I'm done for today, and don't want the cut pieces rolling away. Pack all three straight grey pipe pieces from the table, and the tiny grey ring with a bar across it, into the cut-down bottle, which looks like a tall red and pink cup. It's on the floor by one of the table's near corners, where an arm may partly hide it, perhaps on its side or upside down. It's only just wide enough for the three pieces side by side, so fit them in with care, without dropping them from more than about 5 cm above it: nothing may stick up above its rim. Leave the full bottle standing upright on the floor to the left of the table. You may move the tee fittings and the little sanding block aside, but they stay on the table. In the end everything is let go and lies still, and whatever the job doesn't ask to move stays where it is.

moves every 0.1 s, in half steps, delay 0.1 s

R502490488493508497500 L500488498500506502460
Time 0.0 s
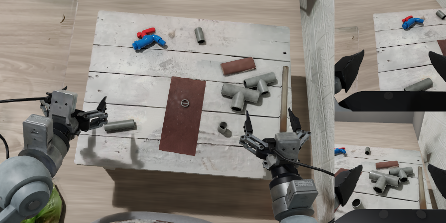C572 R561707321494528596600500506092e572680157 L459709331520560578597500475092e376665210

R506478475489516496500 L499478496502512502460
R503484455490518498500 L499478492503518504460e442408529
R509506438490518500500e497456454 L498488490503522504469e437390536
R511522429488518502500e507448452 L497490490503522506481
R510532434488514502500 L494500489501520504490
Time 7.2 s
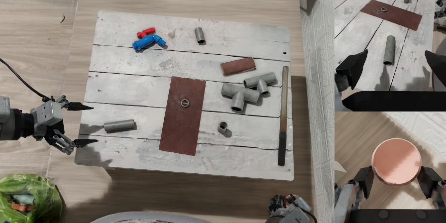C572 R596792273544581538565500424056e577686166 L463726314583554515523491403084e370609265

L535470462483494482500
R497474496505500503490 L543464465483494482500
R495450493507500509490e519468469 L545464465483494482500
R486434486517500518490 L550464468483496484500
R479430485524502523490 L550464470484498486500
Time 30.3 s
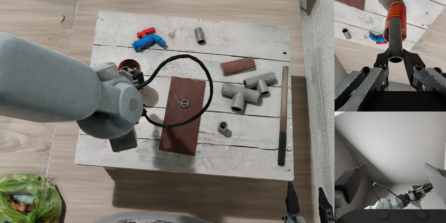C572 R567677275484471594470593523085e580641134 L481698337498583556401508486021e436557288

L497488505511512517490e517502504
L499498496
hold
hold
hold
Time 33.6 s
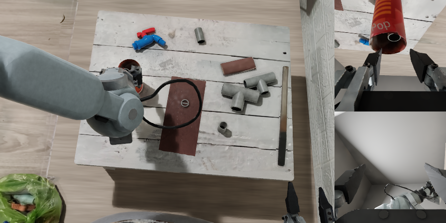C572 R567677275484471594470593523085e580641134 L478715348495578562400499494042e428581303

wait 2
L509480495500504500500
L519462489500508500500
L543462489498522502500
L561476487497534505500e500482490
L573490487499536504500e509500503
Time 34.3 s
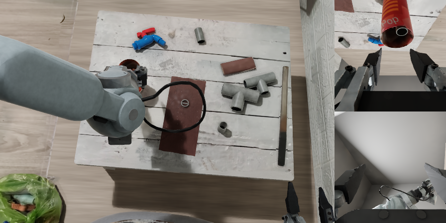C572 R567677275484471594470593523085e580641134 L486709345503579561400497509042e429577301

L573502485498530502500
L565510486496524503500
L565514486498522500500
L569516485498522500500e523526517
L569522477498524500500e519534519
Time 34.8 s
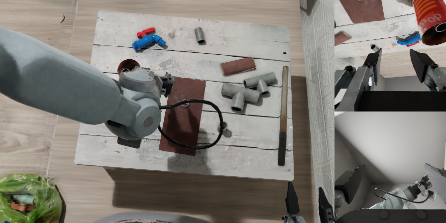C572 R567677275484471594470593523085e580641134 L503712341516581557405496532042e434579303

L543512489500514500500
L542514483498514500500
L557518477500518500500e515532516
L568524469500522498500e517544520
L541518478498512498500
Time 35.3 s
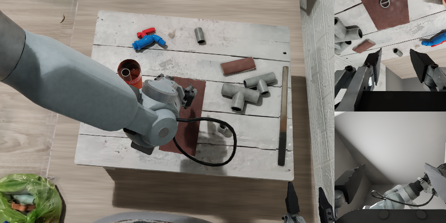C572 R567677275484471594470593523085e580641134 L517716336525581553412496547042e439586307

L539514476500514498500
L549518464500520498500e508538513
L558526453498522498500e509550517
L534516471498512498500
L530512469502514498500
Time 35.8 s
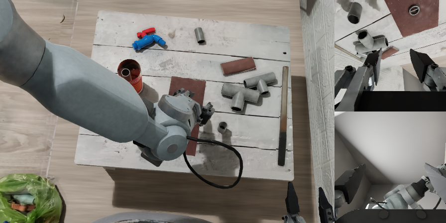C572 R567677275484471594470593523085e580641134 L527720328533581549419498558042e441593309

L530514461504518497500e495538509
L529520449500518498500e487548510
L520516460497514496500
L516508475500510498500
L509510480502510498500
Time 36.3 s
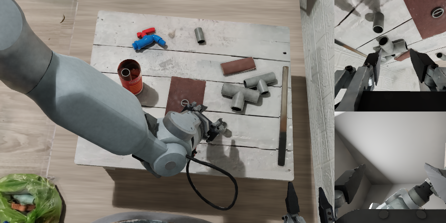C572 R567677275484471594470593523085e580641134 L533723320541580544428499569042e440601311

L509510480503512495500e474540504
L505512481502510498500e466546503
L503512481500508498500
L510506484501508496500
L504510487501508496500
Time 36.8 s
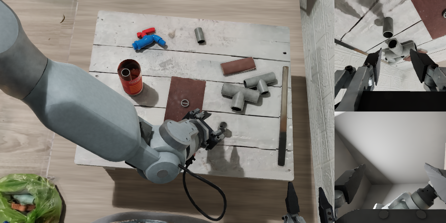C572 R567677275484471594470593523085e580641134 L536725316548577542434499575042e437607312

L504510485502508498500e478530499
L502508490500506500500e474532500
L501504492
hold
hold
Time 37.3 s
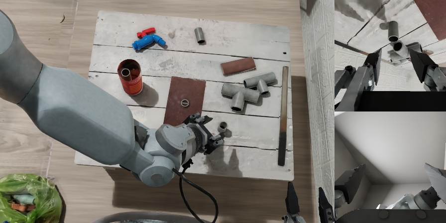C572 R567677275484471594470593523085e580641134 L536726314550577541438499578042e435612312

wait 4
L509522505
L515542508
L511536508
L508528511e496540501
L510526513e492544499
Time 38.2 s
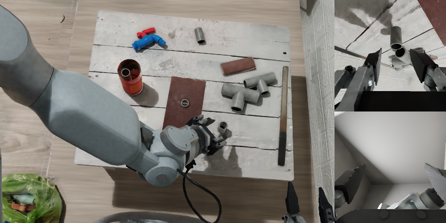C572 R567677275484471594470593523085e580641134 L539732315551576540439499579042e437617312

L506528511
L508520511
L509516507
L505514507
L503512508e493522497
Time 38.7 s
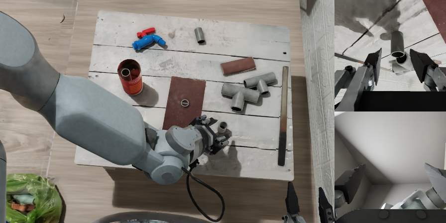C572 R567677275484471594470593523085e580641134 L541737316550577540438500578042e437623312

L503514508e493524497
L503514508
L503512508
L505506503
L503502504
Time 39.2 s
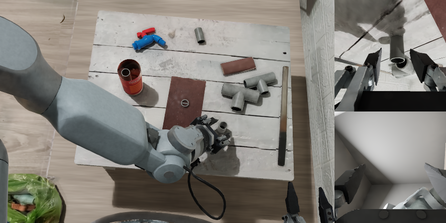C572 R567677275484471594470593523085e580641134 L542740317550577540438500578042e437626312

hold
hold
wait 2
L500500500502500498460
L500500500500500498460
L498502498500500500467
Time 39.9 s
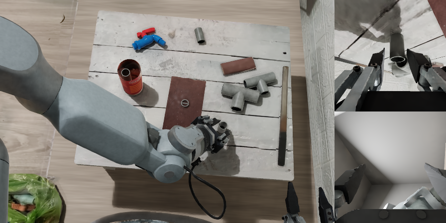C572 R567677275484471594470593523085e580641134 L542740317551576541438500578020e437626312

L498502498500500500480
L498502500500500500480
L498502500500500500480
L488478498
L477454495
L459444498500490500490
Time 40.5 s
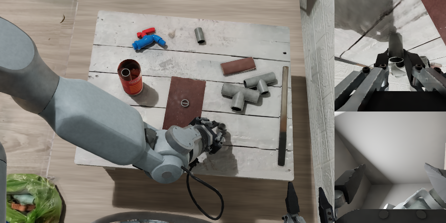C572 R567677275484471594470593523085e580641134 L539737317550577540438500578021e434625311

L449452498498478500490
L455466495498480500490
L455470497498482500490
L441476501498480500490
L439478501500480500490
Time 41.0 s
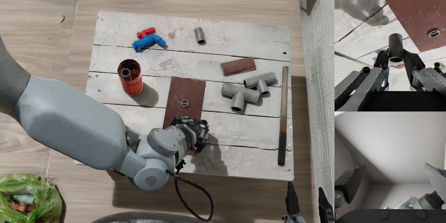C572 R567677275484471594470593523085e580641134 L526730317542578547425500567021e426620310

L438482501500480500490
L434482504498480500490
L432484508498480500490e459472486
L433482512500482500490e461470486
L431482515500482500490
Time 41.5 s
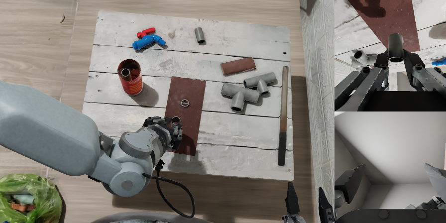C572 R567677275484471594470593523085e580641134 L507726318531579553414500551021e413616306

L431482515500482500490
L436476520502482500490
L437472526502482500490
L442470529500482500490
L442456543502478500490e463458471
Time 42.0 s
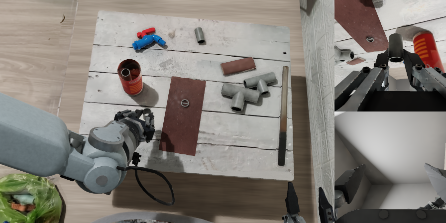C572 R567677275484471594470593523085e580641134 L490721323521580557407499536021e402610300

L444438559504474499490e465450469
L469424574508476499490
L494418580510480497490
L506446556508488497490
L504476526506496497490
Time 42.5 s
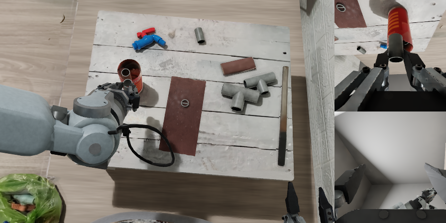C572 R567677275484471594470593523085e580641134 L483706338511577563402499518021e396602295

L503496504
L502498502
L502498502
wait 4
L505500517
L507502535
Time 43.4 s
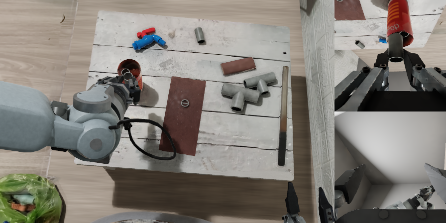C572 R567677275484471594470593523085e580641134 L483706339512577563402500519021e397602295

L507510547
L505518544
L503520536
L502514526
L502514514
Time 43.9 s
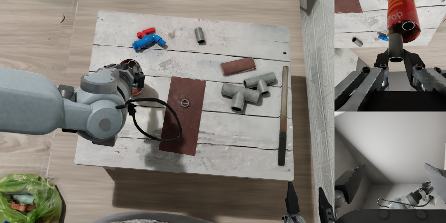C572 R567677275484471594470593523085e580641134 L485709348512576564402500518021e399603297

L501518506e514500510
L502518502e514500510
L498516502
L500514502
L498516502
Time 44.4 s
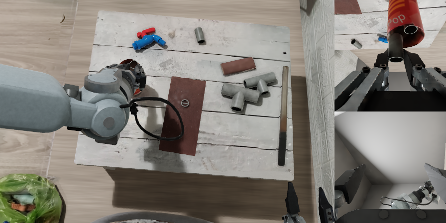C572 R567677275484471594470593523085e580641134 L485713348512576563402500518021e401604299

L500514502
L498508502
L500504502
hold
hold
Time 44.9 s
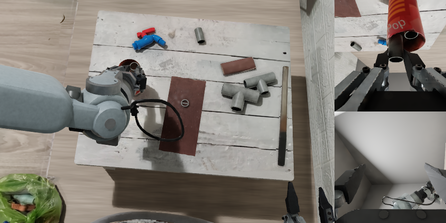C572 R567677275484471594470593523085e580641134 L485715348512576563402500518021e402605299

hold
L500500502500500500514
L500500500500500500513
L498500500500500502511
hold
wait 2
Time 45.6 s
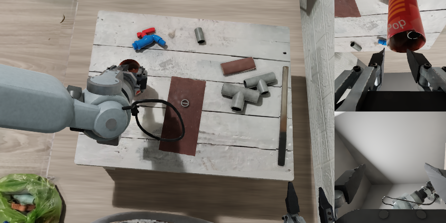C572 R567677275484471594470593523085e580641134 L485715348511576563402500518032e402605299

hold
L502476500498496498500
L504452499498492498500
L525434520497482492500
L539436532490472489500
L553454553493472491500
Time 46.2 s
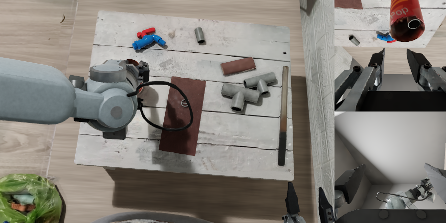C572 R567677275484471594470593523085e580641134 L488706350506580560400503505032e405602300

L556472560497478490500e561492531
L551490555495480493500e561498527
L549500553495482493500
L555512552495486493500
L552524549493486493500
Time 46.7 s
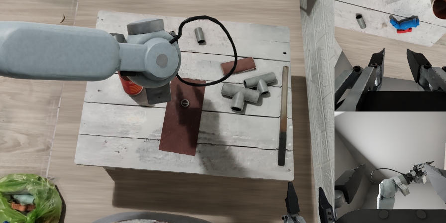C572 R567677275484471594470593523085e580641134 L500703362501582557401509489032e418602306

L535512533497490496500
L533518529497492496500
L543532530495494495500
L554540536493492493500
L532524525495494497500
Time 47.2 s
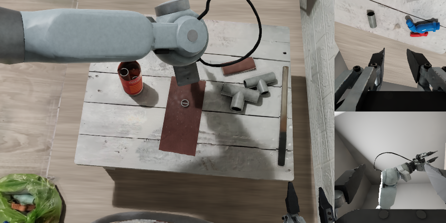C572 R567677275484471594470593523085e580641134 L512710371501585552403513481032e431610311

L532528521497496496500
L540542522495496495500
L545550519493496493500
L529532518495496497500
L521528515495498497500
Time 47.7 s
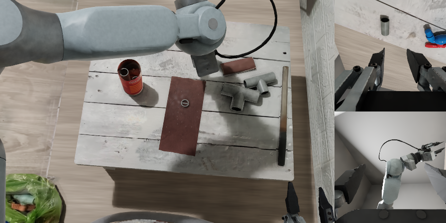C572 R567677275484471594470593523085e580641134 L521719376502587549404515477032e440617313

L522530509495500495500
L515532508495500497500
L515524504495500497500
L515518504
L511516504498500498500
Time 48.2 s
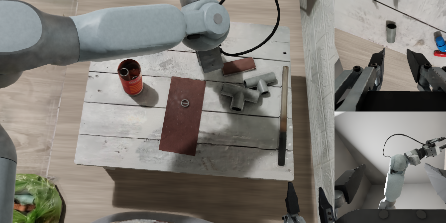C572 R567677275484471594470593523085e580641134 L524725378504588546404517477032e444622313

L510514502
L509514503498502498500
L510514500e502520498
L508514501497500496500e502520498
L508510499
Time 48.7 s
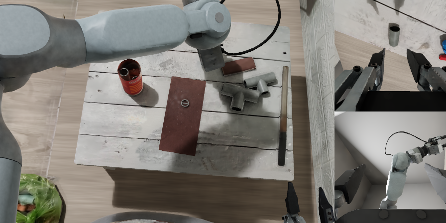C572 R567677275484471594470593523085e580641134 L526729378506589545404517478032e445624313

L504502499
L504500497
L504502497
L504502497
L504500497
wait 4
L503522504
L505542505500502498500
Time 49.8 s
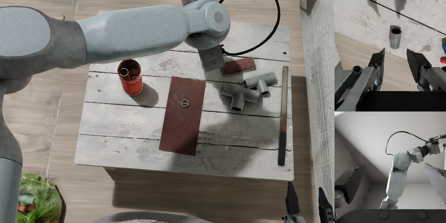C572 R567677275484471594470593523085e580641134 L527729379507589545404518478032e446626312

L501538504
L495528509
L500524512502500498500
L499528508
L495524507
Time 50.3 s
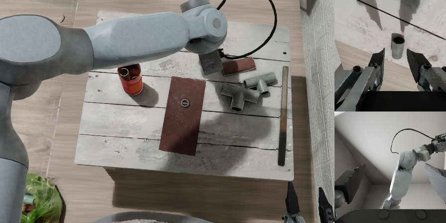C572 R567677275484471594470593523085e580641134 L528738380509589544404520479032e448631312

L499516508502502500500
L499512506
L497514505e506496501
L497514507e508496501
L497512509
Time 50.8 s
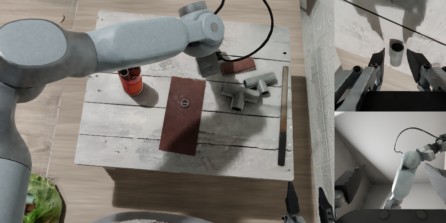C572 R567677275484471594470593523085e580641134 L529742380510589544404521480032e449632312

L498506510502500498500
L497506505
L494502503
hold
hold
